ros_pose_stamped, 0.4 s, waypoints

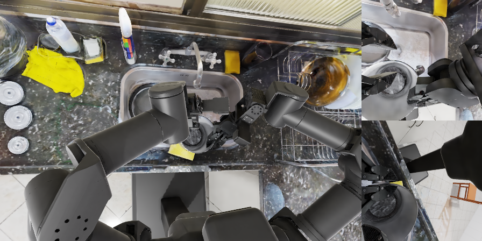R 289 -42 161, -56 32 -76, 47 88 3, 10. L 397 11 174, -3 -42 -91, -100 0 3, 56. Camera 305 210 906, 10 -18 -98, 0 -98 19
right_pose: {position: {x: 0.2891, y: -0.0423, z: 0.1608}, orientation: {x: -0.220, y: -0.913, z: -0.097, w: 0.330}}
right_gripper: {position: 0.0101}
left_pose: {position: {x: 0.3973, y: 0.0111, z: 0.1735}, orientation: {x: 0.694, y: -0.686, z: 0.143, w: 0.163}}
left_gripper: {position: 0.0560}

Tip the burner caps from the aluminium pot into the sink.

right_pose: {position: {x: 0.2891, y: -0.0423, z: 0.1610}, orientation: {x: -0.221, y: -0.913, z: -0.097, w: 0.330}}
right_gripper: {position: 0.0000}
left_pose: {position: {x: 0.3958, y: 0.0067, z: 0.1616}, orientation: {x: 0.694, y: -0.686, z: 0.142, w: 0.164}}
left_gripper: {position: 0.0175}
